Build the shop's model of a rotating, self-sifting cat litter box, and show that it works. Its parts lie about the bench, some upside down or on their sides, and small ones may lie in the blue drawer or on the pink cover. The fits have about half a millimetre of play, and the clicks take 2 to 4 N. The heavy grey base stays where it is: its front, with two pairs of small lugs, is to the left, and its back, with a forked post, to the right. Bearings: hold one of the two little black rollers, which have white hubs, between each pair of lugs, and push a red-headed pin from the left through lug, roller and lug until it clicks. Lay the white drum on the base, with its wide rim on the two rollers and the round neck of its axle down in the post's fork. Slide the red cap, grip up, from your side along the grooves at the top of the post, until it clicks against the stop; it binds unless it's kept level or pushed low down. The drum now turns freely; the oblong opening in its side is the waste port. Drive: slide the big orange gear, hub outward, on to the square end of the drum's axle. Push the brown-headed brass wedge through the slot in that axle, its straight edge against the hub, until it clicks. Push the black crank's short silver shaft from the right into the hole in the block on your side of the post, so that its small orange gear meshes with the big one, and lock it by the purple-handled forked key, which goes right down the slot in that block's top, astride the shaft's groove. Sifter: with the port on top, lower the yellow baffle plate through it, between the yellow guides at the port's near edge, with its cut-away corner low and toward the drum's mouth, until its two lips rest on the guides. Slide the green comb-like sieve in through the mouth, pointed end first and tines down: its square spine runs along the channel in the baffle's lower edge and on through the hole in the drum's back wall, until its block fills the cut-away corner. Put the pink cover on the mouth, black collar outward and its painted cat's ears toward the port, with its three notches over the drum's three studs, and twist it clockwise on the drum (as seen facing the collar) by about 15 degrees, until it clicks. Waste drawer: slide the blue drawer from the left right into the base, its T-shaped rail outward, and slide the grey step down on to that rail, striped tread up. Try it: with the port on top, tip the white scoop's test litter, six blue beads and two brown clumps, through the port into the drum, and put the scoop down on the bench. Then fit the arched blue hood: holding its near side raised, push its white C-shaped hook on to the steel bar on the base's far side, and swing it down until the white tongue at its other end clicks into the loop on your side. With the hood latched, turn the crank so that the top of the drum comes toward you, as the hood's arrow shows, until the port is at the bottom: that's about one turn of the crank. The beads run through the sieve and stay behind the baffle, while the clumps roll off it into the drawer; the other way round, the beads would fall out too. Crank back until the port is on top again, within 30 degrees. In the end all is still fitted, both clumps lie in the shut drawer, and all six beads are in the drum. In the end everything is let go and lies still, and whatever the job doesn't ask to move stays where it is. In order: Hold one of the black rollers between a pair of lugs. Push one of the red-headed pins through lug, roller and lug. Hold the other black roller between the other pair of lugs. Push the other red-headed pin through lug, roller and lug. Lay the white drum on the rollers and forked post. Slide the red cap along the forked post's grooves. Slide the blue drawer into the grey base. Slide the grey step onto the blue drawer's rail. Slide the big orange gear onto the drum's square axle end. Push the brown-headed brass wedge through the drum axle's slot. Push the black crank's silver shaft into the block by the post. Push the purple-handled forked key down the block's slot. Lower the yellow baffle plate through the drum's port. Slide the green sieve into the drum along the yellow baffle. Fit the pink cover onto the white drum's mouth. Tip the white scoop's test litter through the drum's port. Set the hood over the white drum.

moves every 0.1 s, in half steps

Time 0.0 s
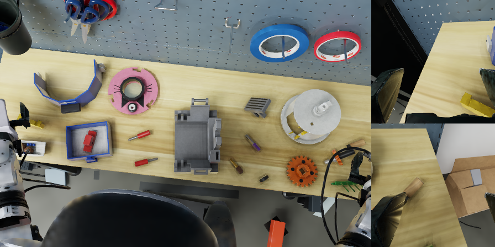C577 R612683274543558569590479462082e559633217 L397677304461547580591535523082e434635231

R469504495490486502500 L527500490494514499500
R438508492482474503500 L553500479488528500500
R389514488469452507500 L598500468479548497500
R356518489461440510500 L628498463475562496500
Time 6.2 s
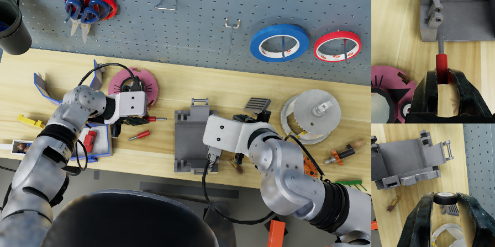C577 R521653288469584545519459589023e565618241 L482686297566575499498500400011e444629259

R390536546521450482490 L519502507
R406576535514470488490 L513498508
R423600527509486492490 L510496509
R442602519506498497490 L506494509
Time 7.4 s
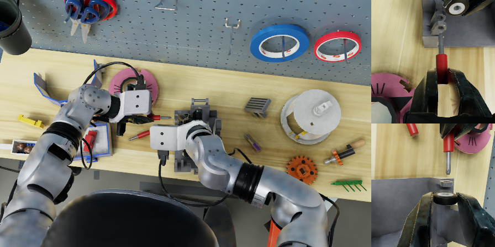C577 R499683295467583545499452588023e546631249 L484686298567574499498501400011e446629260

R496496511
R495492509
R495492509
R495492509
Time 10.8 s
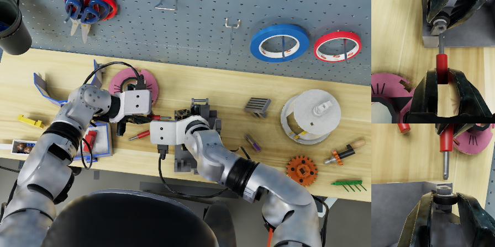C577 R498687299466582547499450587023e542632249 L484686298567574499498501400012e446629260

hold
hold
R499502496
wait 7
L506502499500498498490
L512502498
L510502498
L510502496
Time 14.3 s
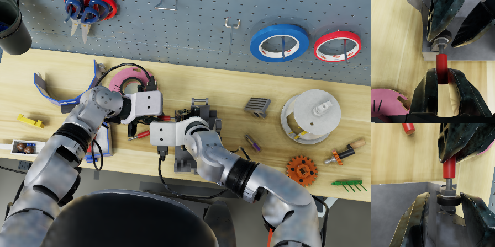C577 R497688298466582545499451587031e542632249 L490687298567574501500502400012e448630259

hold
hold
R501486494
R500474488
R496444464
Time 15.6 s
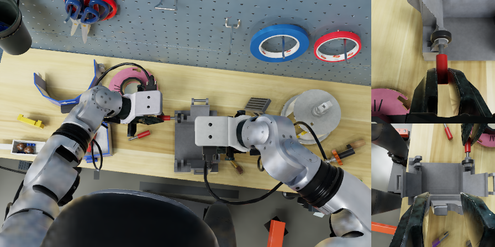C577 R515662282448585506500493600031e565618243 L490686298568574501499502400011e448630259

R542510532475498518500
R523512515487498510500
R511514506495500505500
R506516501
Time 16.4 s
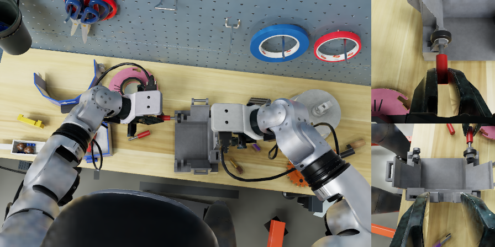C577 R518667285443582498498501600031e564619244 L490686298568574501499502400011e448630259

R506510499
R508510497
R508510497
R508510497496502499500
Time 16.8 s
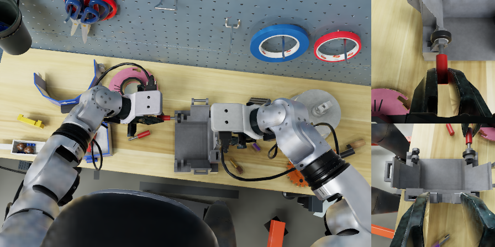C577 R518667285442582498498501600031e563619244 L490686298568574501499502400011e448630259

R507510495496502499500
R507510495495504497500
R507510495495504497500
R507510495495504497500
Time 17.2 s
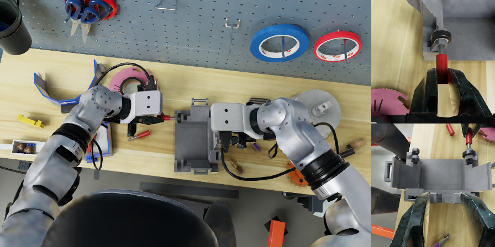C577 R518667285442582498498501600031e563619244 L490686298568574501499502400011e448630259

R507510495 L506500501
R507508495 L512500500
R507508495 L518500501502500498490
R507510495 L522498500
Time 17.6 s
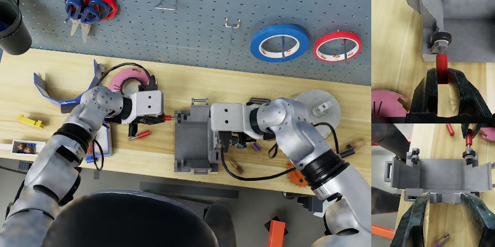C577 R518667285442582498498501600031e563619244 L491686298568573501500501400011e448630259

R507510495 L518498501
R507508495 L520496501
R507510495 L524496500502504498490
R507510495 L522496500
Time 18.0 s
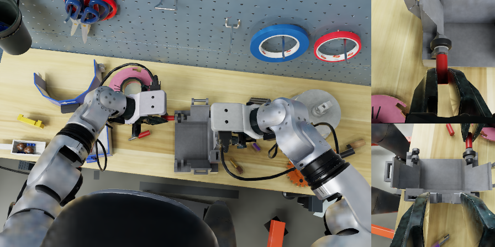C577 R518667285442582498498501600031e563619244 L493686298568573501500501400011e449631259

R507508495 L516496499
R507510495 L514496500
R507510495 L514496500
R507510495 L514496500
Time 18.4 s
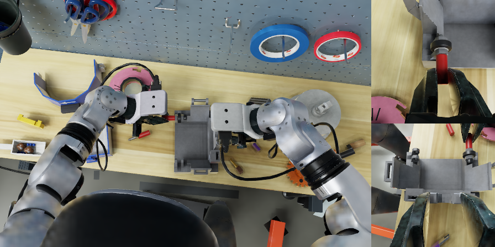C577 R518667285442582498498501600031e563619244 L493686298568573501500501400011e449631260

R507510495 L514496500
R507510495 L512496500
R507510495 L510496500
R507510495 L510496500
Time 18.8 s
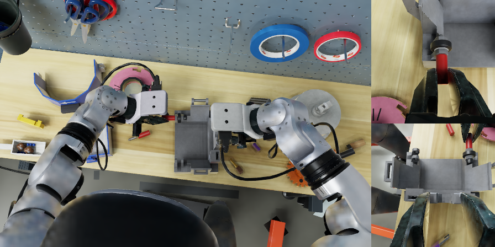C577 R518667285442582498498501600031e563619244 L493686298568574500499501400011e449630260

R507510495 L510496500
R504506497498500498500 L504498499
R500502498498498500500 L500500500500500500490
L500500500500500500514
R502502498 L502500500500500500514
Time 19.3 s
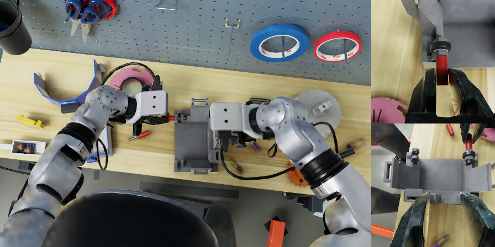C577 R518667285442582497497501600031e563619245 L494686298569573500498502400018e450630260

R504502497 L502500500500500500511
R504504497 L490506500
R504504497 L488508500
R504502497 L488508500497496505500
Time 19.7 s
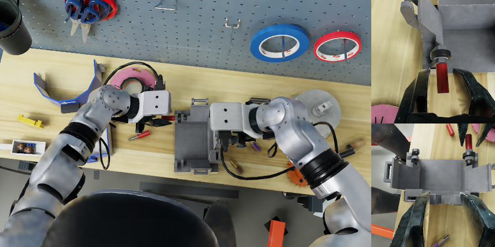C577 R518667285442581497497501600031e563619245 L495685298569572500498503400024e450630260

R504502497 L490508500
R504502497 L492506499
R504502497 L494504499
R510488498 L484496499
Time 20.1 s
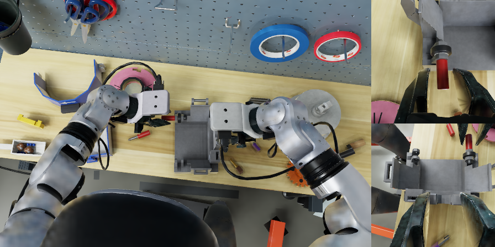C577 R518667285442582497497502600031e563619244 L494686298568573500499502400024e449630260

R514472500 L474490500
R516460501 L462482500503506506510
R511450504 L456476503508512509510
R505462505 L457488507516532526506
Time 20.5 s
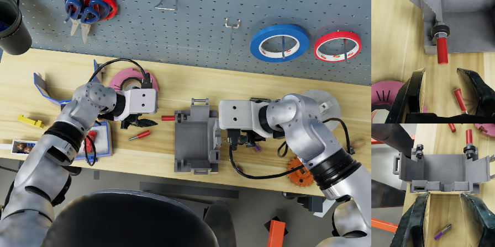C577 R522662284444583496498504600031e565616244 L486683299564577499494504400034e445629259

R497476507 L466502505525548541500
R495486507 L470514505528558550500
R495488507 L466518505531560552500
R495490507 L467518507531562552500
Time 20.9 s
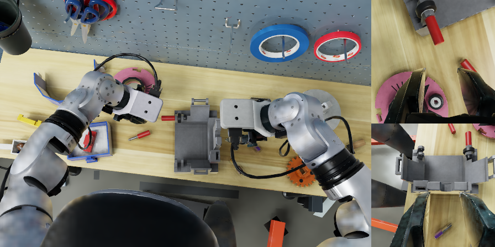C577 R522661284443582496498504600031e566616244 L481685300540592496459514410034e445626263

R495490507 L465518508531562554500
R497492507 L467516511531562554500
R498496502 L468514513531560554500
L472512513528554546500
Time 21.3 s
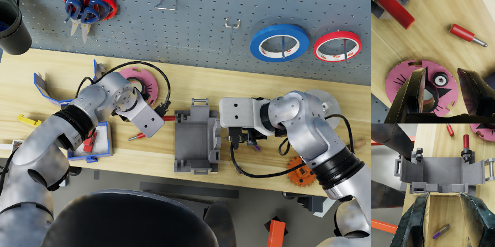C577 R522660285443582497497502600031e566616244 L475688301509600504425509434034e446624265

L478510512527548540500
L485506510519536529500
L491502510515524520500
L495498509508512511500
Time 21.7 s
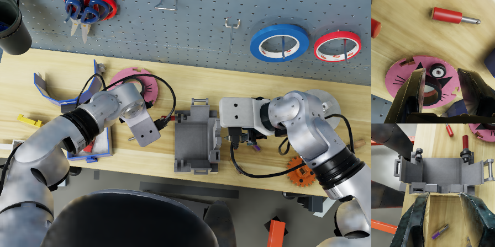C577 R521660285443582497497502600031e566615244 L472690301494599513412501452034e447624266

L501496508505506503500
L499498506
L501498506
L501496506
L501496506
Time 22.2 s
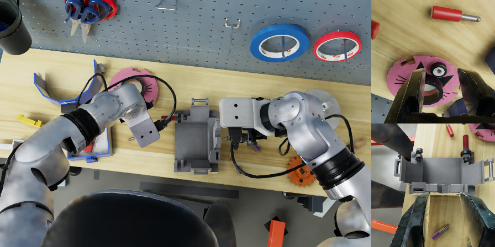C577 R522660285443582497497502600031e566616244 L472690302493599514412501453034e447624266

L501496506
L501498504
hold
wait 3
L499508504
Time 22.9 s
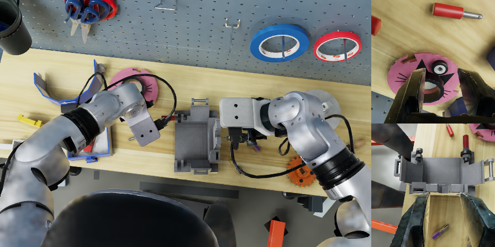C577 R522660285443582497497502600031e566616244 L472690302493599515412501453034e448624266

L495516509502500502500
L492522513
L488524512
L487520510
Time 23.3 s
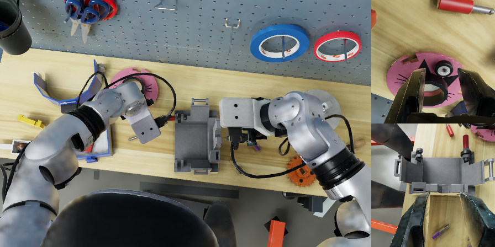C577 R522660285443582497497502600031e566616244 L471693305494598516412502453034e451624267

L487518506
L489516506
L489516508
L489512506
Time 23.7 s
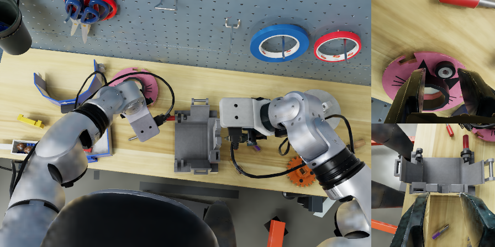C577 R522660285443582497497502600031e566616244 L471695306494598516412502453034e455624268

L488512504
L488512504
L492508503
L488504502
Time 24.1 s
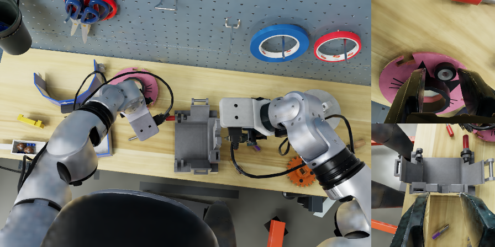C577 R522660285443582497497502600031e566616244 L470697307494599516412502453034e459623268

L490502500499502504465
L496500501500502502465
L496500501500502502477
L496500501500502502477
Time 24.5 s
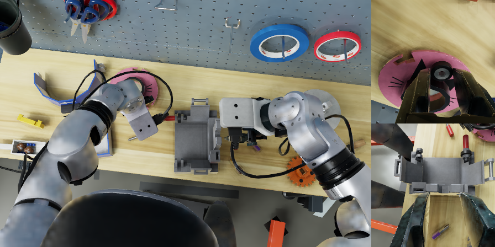C577 R522660285443582497497502600031e566616244 L470697307493598516411502454023e459623268

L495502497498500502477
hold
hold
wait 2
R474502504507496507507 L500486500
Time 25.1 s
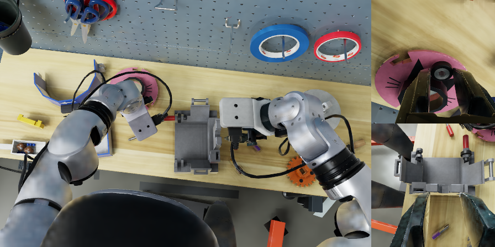C577 R521660285442582497497502600032e565616244 L469697307492598516411500454023e457623268

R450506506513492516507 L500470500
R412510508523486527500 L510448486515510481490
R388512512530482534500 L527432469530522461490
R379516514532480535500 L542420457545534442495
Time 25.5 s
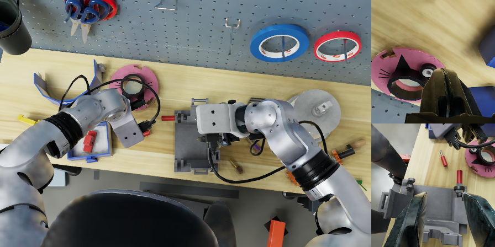C577 R504661286429570502490487599037e560623245 L466690302503597524409513460000e439623262

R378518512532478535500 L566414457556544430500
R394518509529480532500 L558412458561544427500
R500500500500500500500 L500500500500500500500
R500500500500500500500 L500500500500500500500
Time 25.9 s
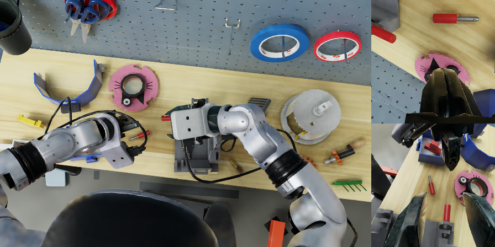C577 R494663289421562505486475596037e553628246 L472683298530587539411540480000e426620253

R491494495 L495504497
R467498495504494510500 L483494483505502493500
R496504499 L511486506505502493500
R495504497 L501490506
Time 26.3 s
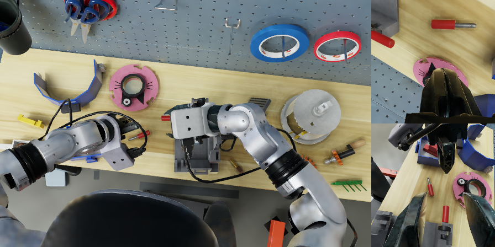C577 R491662289419559505486473595037e553628246 L471684295531587538411541480000e426620253

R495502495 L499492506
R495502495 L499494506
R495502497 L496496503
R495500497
